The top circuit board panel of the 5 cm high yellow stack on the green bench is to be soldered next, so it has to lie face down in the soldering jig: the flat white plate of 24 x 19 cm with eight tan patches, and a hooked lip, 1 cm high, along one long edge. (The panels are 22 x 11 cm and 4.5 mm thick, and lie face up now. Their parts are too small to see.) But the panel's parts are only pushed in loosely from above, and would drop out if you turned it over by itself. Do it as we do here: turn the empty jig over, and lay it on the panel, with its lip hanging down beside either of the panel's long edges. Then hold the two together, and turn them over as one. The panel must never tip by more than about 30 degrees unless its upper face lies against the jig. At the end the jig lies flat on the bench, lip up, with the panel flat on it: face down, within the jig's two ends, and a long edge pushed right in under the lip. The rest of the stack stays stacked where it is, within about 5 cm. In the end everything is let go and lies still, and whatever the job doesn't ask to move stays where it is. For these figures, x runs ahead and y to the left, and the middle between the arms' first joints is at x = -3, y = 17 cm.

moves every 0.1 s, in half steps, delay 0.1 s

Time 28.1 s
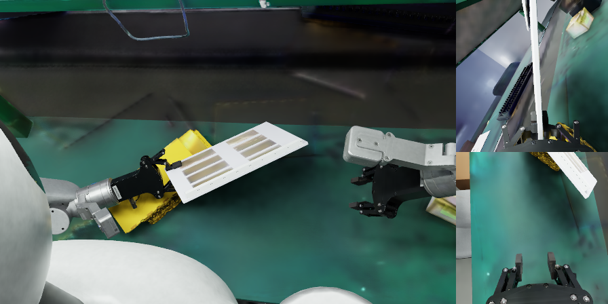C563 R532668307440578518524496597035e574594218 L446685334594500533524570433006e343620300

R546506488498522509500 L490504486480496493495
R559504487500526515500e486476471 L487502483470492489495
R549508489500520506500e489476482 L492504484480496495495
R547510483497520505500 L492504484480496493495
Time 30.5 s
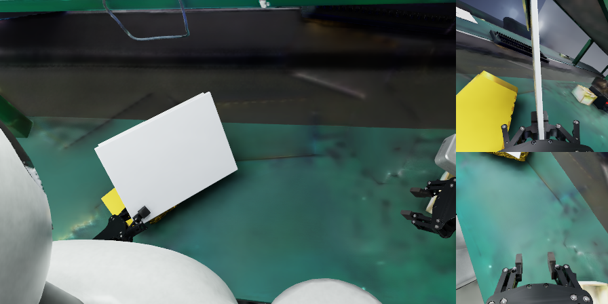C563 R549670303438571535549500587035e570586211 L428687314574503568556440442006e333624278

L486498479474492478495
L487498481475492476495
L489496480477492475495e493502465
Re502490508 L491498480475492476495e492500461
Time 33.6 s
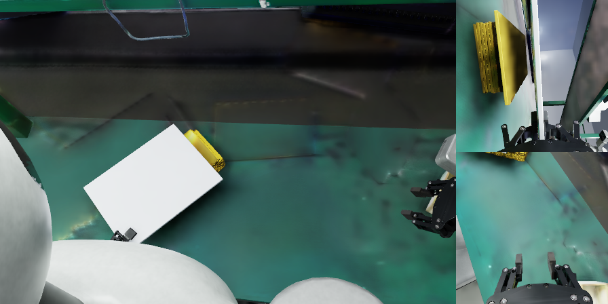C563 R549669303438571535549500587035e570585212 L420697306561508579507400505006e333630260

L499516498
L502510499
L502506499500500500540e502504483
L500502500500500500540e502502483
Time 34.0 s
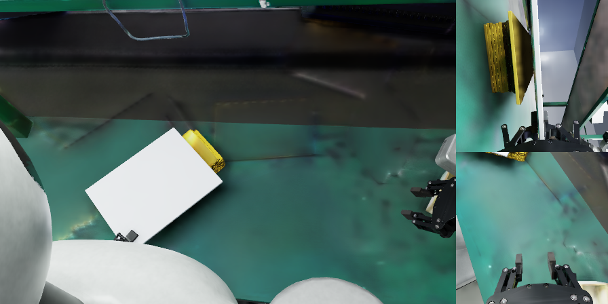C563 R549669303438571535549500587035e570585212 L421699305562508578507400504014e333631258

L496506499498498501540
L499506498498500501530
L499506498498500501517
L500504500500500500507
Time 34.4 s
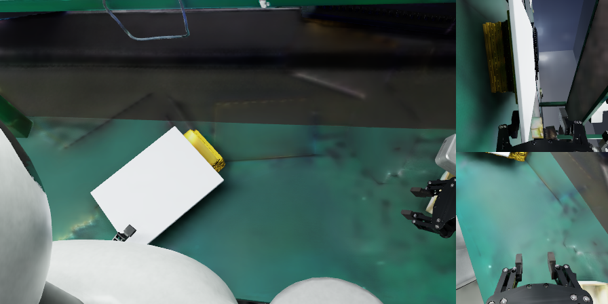C563 R549669303438571535549500587035e570585212 L420699305561508579507400505062e333631256

hold
hold
hold
L488500516
L475502531
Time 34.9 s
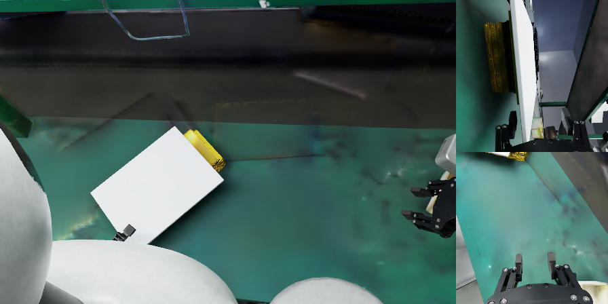C563 R549669303438571535549500587035e570585212 L420700306561508578507400506063e333631257

L471502539
L476500533
L480500526e495490489
L488500516e497494482
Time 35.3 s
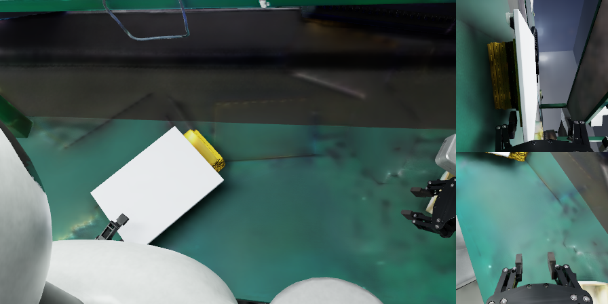C563 R549669303438571535549500587035e570585212 L415700313562508578507400505063e332629258

L487504507
L490504509
L489502513
L487500514
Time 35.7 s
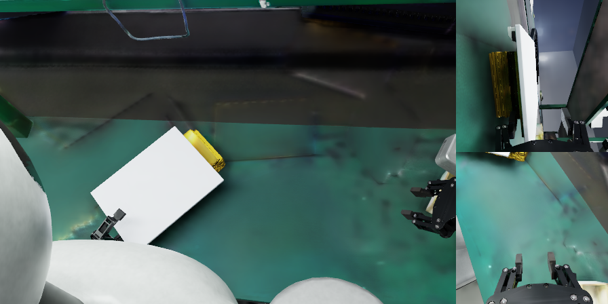C563 R549669303438571535549500587035e570585212 L413700314561508579507400505063e332628256

L487500514
L489500513e498496486
L493500512e499498482
L495502503
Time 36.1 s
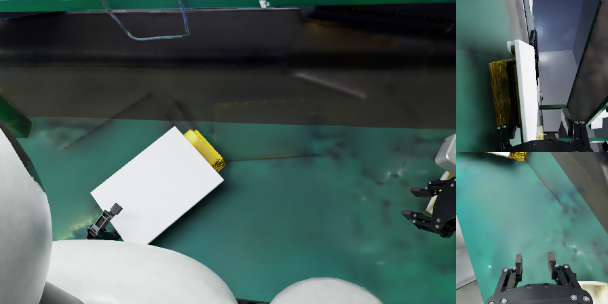C563 R549669303438571535549500587035e570585212 L411700317561508579507400505063e332628255

hold
hold
hold
L499500498498500501460
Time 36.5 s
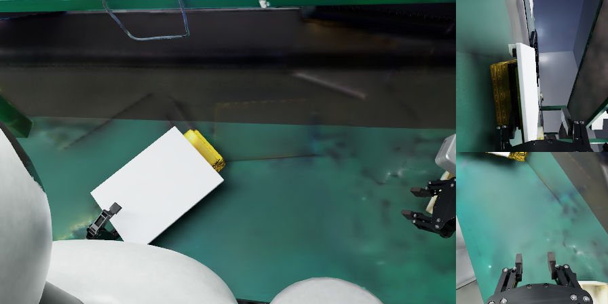C563 R549669303438571535549500587035e570585212 L411700317561508579507400505063e332628254

L499500498498500501460
L500500500500500500460
L500500500500500500468
L500498500500500500480
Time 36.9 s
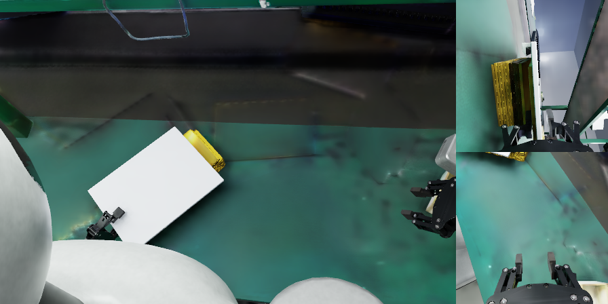C563 R549669303438571535549500587035e570585212 L411700317561509579508400505011e332627254

L500500500500500500490
L500500500500500500490
L500500500500500500490
L500494500
L500488500
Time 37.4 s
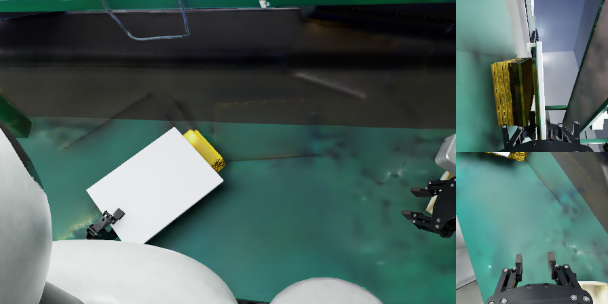C563 R549669303438571535549500587035e570585212 L411700317561509579508400506011e331627255

L500474500
L502462499
L502448501
L502438501
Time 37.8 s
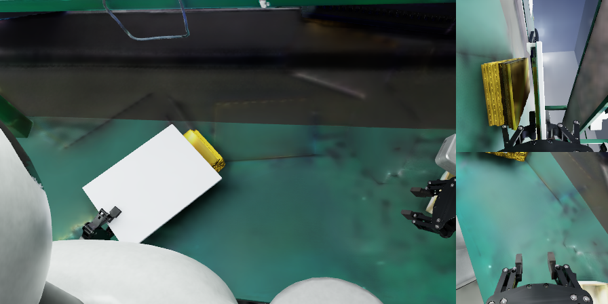C563 R549669303438571535549500587035e570585212 L411694317561510579508400506011e329622256

L502460501e489470499
L502486499e497492490
hold
L502496499
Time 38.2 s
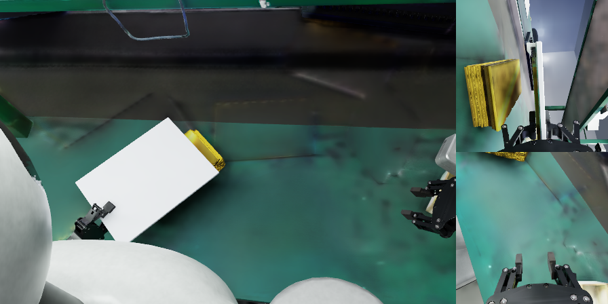C563 R549669303438571535549500587035e570585212 L410689317561510579508401506011e328618256

L504496501
L504496501
L502496499
hold
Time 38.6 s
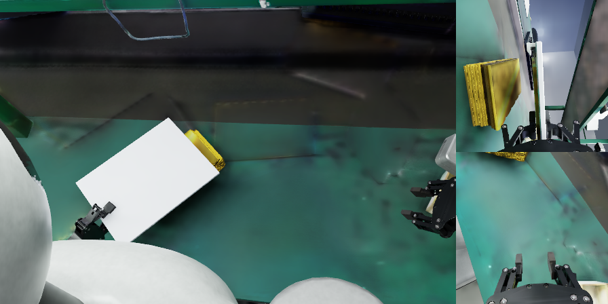C563 R549669303438571535549500587035e570585212 L411689317561509579508400506011e328617256

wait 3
L506484500509504512490
L515468500521506524490
L517466502524506527490
L517470502522508527490
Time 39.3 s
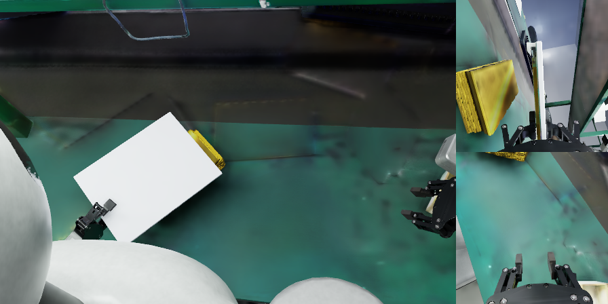C563 R549669303438571535549500587035e570585212 L414683317563508577521403493011e327615257

L519474501522508527490
L519476503522508527490
L523478502522508527490
L524478504524508527490
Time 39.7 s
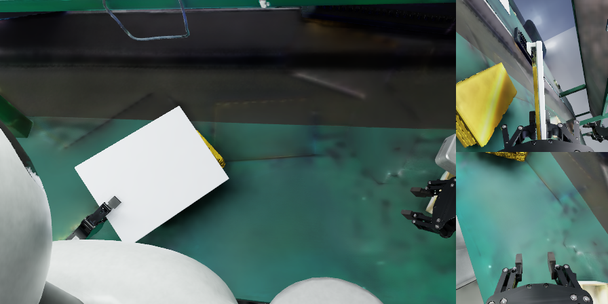C563 R549669303438571535549500587035e570585212 L418678317566509574540412475011e326612259

L526480506525508524490
L526482506525508524490
L526482506523508525490
L528482505525510524490
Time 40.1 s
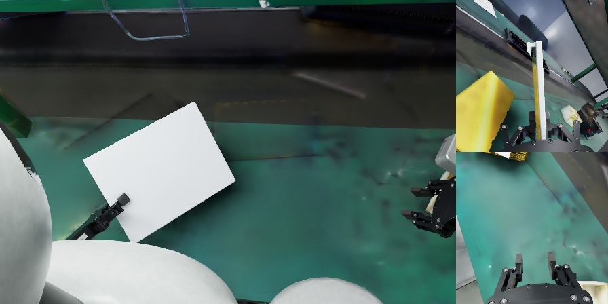C563 R549669303438571535549500587035e570585212 L425675317570509571554427457011e326612260

L531484506525510524490
L531488508524508523490
L533486508526508522490
L533488508526510522490
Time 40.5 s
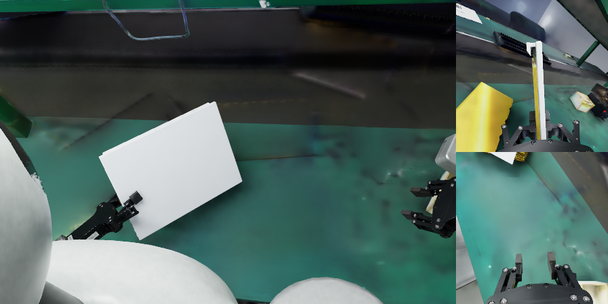C563 R549669303438571535549500587035e570585212 L431673317574510567560446442011e327613261

L533488508526510522490
L534490510526510522490
L536492509526510520490
L536492509528510520490
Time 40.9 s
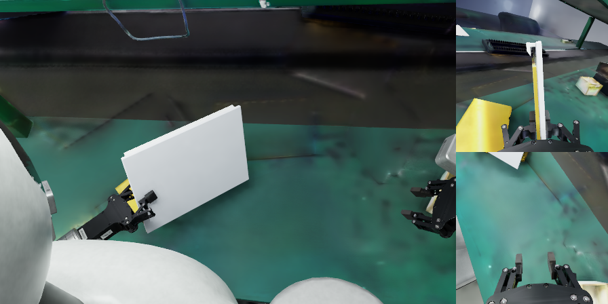C563 R549669303438571535549500587035e570585212 L439672317578511561562473426011e328617260

L536492509528510520490
L536494511527510518490
L538496511529510517490
L536500511530510519490
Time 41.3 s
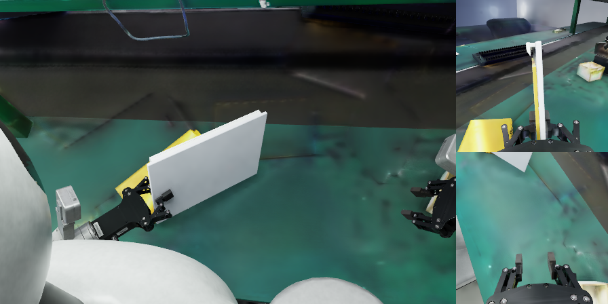C563 R549669303438571535549500587035e570585212 L448672318582511556556499417011e330623260

L534502510527510518490
L534502512529510517490
L536504509529510517490
L536504509529510517490
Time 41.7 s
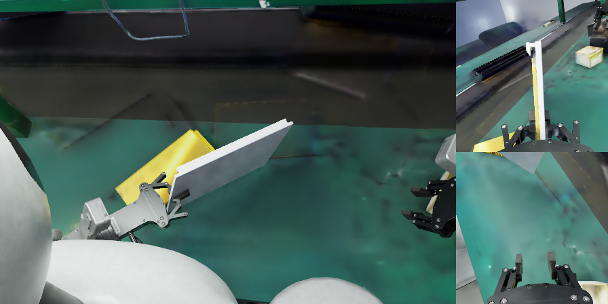C563 R549669303438571535549500587035e570585212 L455673319586512550547525415011e332629261

L535506507529510515490
L535508507529512515490
L537512507529512515490
L536512509531510515490
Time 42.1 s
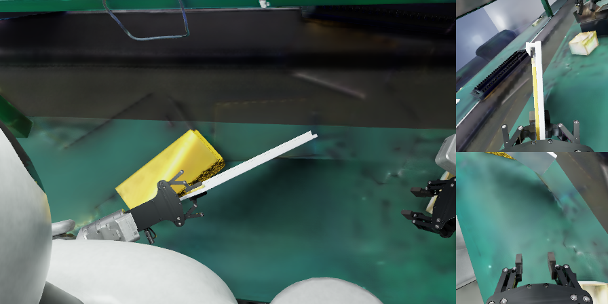C563 R549669303438571535549500587035e570585212 L463676319589513545533549419011e336636263

L535512507531510515490
L533512506529512515490
L533514506531512515490
L533516508531510515490
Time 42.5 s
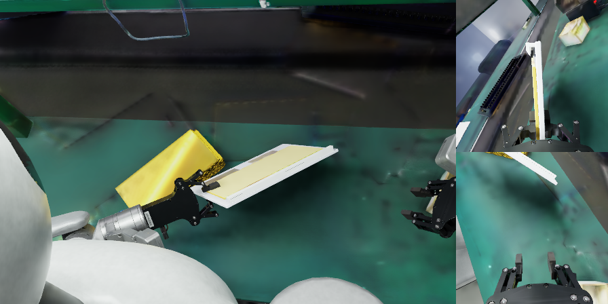C563 R549669303438571535549500587035e570585212 L469679319590515540521567429011e340641265

L533518506530510513490
L530518505530512513490
L528520505530512513490
L526520506530510513490
